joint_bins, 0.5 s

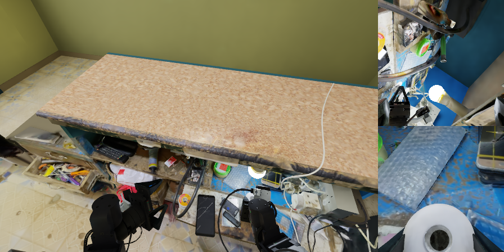R joints 3 74 14 20 23 18, 298 -279 32, 72 -35 -60, -43 -90 1, 49. L joints -11 81 43 10 40 -97, 359 52 165, 53 -76 -38, 57 -1 82, 92. Camera 128 22 733, 65 -18 -74, -27 -96 0

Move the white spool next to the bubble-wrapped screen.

131 155 136 140 128 132 114 128 128 128 128 128 128 240
